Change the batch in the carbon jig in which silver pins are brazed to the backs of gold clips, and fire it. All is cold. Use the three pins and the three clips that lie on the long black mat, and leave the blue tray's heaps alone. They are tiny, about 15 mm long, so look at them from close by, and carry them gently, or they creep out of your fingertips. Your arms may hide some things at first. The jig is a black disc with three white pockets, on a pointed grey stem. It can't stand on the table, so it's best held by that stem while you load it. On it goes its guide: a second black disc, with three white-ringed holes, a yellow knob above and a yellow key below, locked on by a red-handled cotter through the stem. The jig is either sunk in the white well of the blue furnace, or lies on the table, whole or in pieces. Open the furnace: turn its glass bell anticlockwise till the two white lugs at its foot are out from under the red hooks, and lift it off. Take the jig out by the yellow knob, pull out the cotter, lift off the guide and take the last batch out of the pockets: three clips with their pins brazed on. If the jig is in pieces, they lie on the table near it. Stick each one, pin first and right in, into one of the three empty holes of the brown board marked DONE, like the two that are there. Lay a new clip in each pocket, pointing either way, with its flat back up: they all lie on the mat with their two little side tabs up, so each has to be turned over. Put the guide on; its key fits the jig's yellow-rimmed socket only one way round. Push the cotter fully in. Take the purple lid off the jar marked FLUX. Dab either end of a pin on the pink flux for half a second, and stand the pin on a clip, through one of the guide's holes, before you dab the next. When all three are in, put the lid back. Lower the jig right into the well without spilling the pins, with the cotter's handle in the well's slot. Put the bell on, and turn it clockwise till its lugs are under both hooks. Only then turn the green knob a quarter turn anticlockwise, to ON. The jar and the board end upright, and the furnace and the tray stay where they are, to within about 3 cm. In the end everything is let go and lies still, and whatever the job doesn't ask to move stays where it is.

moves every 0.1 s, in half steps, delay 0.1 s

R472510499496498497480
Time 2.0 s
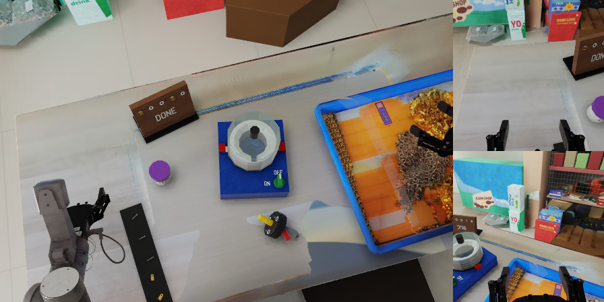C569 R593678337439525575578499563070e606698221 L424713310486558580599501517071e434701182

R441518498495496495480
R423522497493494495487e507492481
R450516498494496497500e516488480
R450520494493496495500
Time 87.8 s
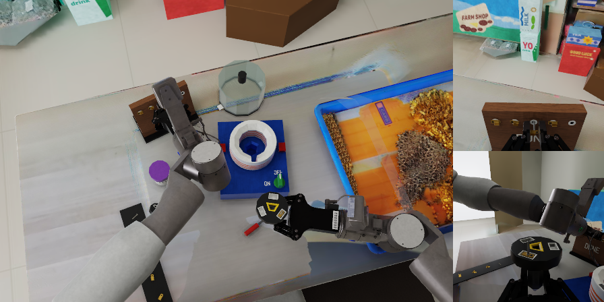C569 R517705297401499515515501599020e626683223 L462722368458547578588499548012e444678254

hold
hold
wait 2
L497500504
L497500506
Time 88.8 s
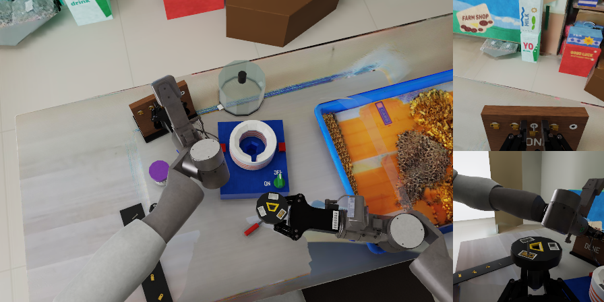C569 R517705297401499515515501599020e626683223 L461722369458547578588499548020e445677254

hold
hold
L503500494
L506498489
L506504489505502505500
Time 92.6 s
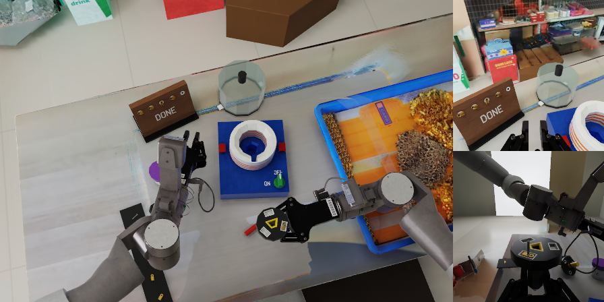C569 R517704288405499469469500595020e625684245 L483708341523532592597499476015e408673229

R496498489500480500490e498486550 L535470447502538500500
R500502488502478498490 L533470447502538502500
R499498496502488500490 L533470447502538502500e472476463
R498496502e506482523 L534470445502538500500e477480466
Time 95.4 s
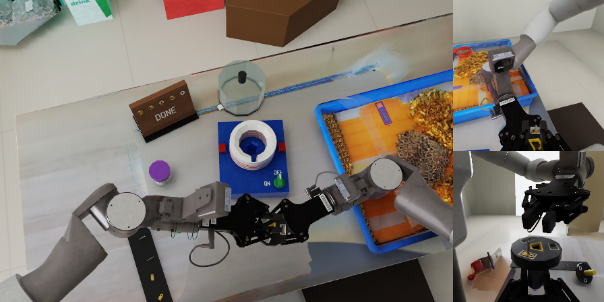C569 R516704285411498455455500590020e627671263 L524684287596527495495500400015e402658232

L504504499
hold
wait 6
L504508499
L509512497
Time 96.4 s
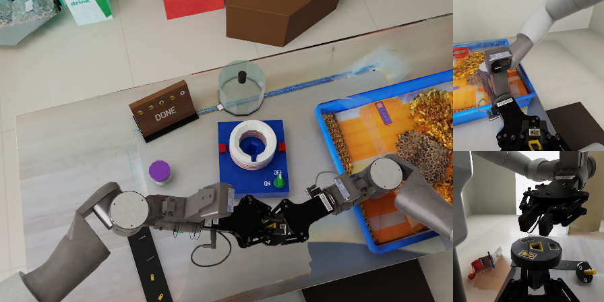C569 R516704285411498455455500589020e627670264 L525685287596527494494501400015e403658233

L511514496502502500500
L509512497
L508512499
L508512499
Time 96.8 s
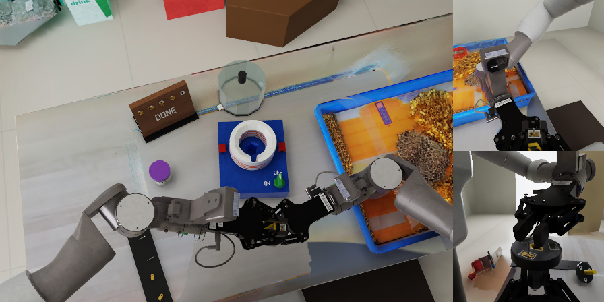C569 R516704285411498455455500589020e627670264 L527687286596528494493502400015e404659234

L508512499
L504506499
L502504500
L500502500500500500494
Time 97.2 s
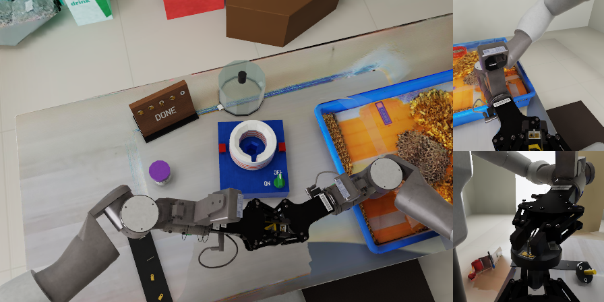C569 R516704285411498455455500589020e627670264 L528689286596528494493502400015e404660234

L500500500500500500495
L500500500500500500492
L500500500500500500494
L500500500500500500495
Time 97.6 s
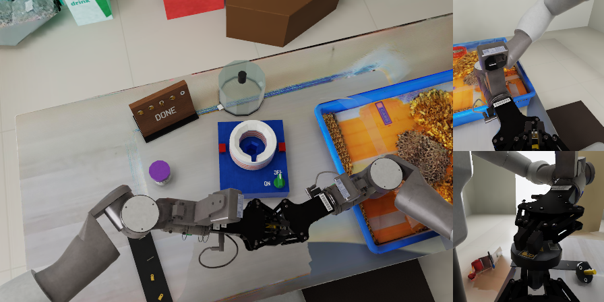C569 R516704285411498455455500589020e627670264 L528689286596528494493502400005e404660234

hold
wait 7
L500490500
L500480500
L498462500
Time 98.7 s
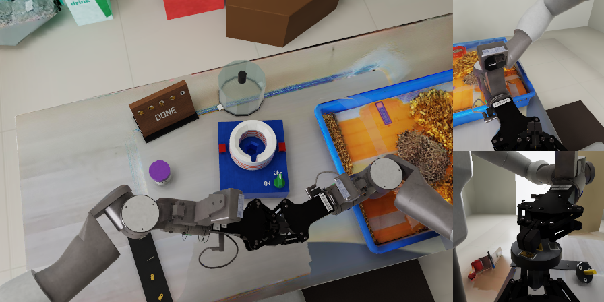C569 R516704285411498455455500589020e627670264 L528688286596528494493502400001e404660234

L498452502
L478458500500488512500
L460470499498478524500
L450488498500476526500
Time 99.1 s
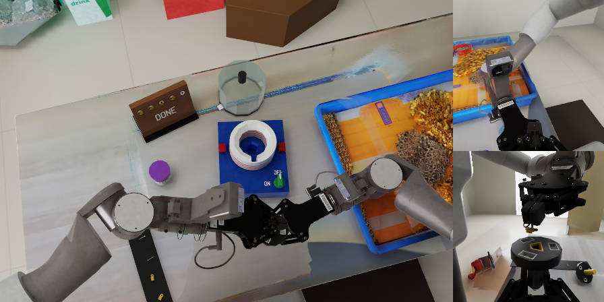C569 R516704285411498455455500589020e627670264 L525682287594534499499500400001e401655232

L448504497500476526500
L446526497493476527500
L446538495491476527500
L468526497495486515500
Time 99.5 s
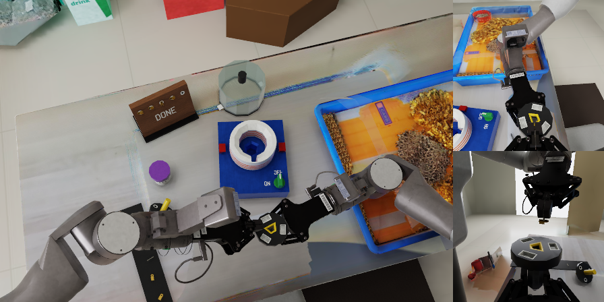C569 R516704285411498455455500589020e627670264 L514685287584552514518498402001e396649224

L472530495496488513500e495506483
L460546497491482519500
L466540496491484515500
L468540497491486515500
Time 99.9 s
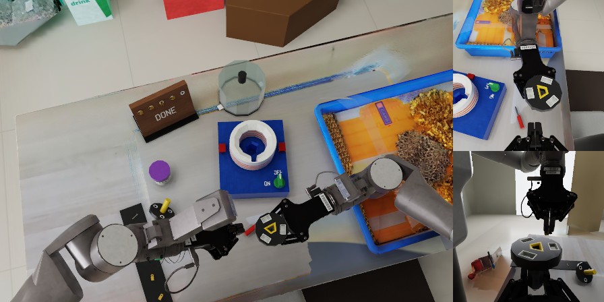C569 R516704285411498455455500589020e627670264 L507693287575563521529497404001e394649220

L462552496491484519500
L466548494491486517500
L467548492489486514500
L462554496489482516500
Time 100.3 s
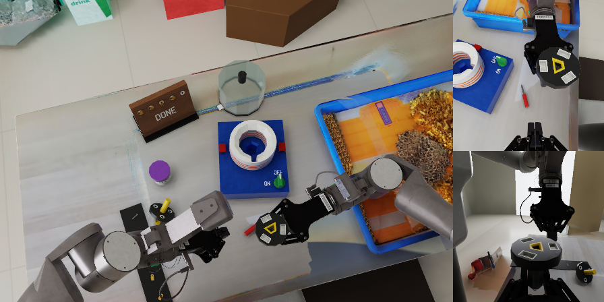C569 R516704285411498455455500589020e627670264 L499702287564572525540496409001e394650219

L464552496489484516500
L467552492489484516500
L464558496489482516500
L466554494489486514500
